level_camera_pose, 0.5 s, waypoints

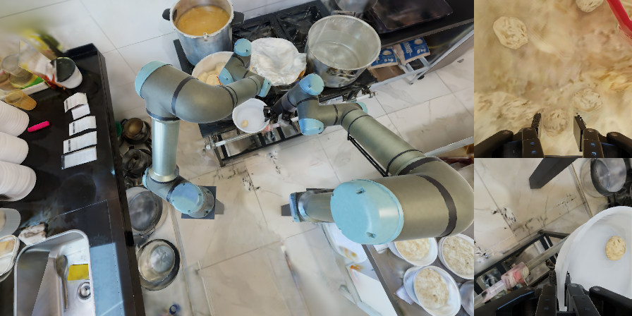R 125 846 454, -39 92 8, -90 -40 17, 9. L 0 957 731, -3 99 14, -65 -12 75, 40. Camera 986, -3 96 29, 100 3 0
R531712363461592508410460517009 L500739433497599514435488575040

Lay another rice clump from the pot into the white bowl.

L500741433497599514435488575025
